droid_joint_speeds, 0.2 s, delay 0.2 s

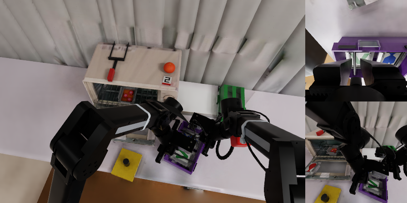R joints 5 112 64 -28 -24 -60, 369 -140 69, 16 41 -90, -93 36 0, 16. L joints -37 123 80 -38 23 75, 302 -49 66, -15 -42 -90, 94 -34 0, 16. Camera 47 -2 793, 53 8 -84, 14 -99 0

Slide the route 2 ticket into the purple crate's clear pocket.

[0.28, -0.32, -0.02, 0.21, 0.25, 0.99, 0.78, 0.30, -0.50, -0.53, 0.09, 0.04, -0.38, 0.81]
